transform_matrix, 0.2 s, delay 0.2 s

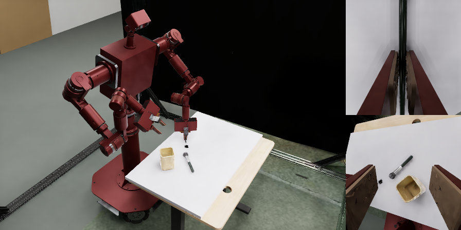R 442 -197 336, 47 43 -77, 18 -90 -40, 44. L 360 154 12, 1 0 -100, -75 -66 0, 5. Base. Camera 1251 -1191 1293, -49 66 -56, 80 59 0
right matrix: 0.862 0.178 0.474 0.442 -0.051 -0.901 0.431 -0.197 0.504 -0.396 -0.768 0.336; gripper: 0.044
left matrix: 0.658 -0.753 0.005 0.360 -0.753 -0.658 0.001 0.154 0.003 -0.004 -1.000 0.012; gripper: 0.005
base: 0.000 0.000 0.000

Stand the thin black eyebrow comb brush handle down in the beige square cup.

right matrix: 0.863 0.176 0.474 0.441 -0.052 -0.902 0.429 -0.194 0.503 -0.395 -0.769 0.336
left matrix: 0.656 -0.755 0.004 0.359 -0.755 -0.656 0.004 0.155 -0.001 -0.006 -1.000 0.019; gripper: 0.000
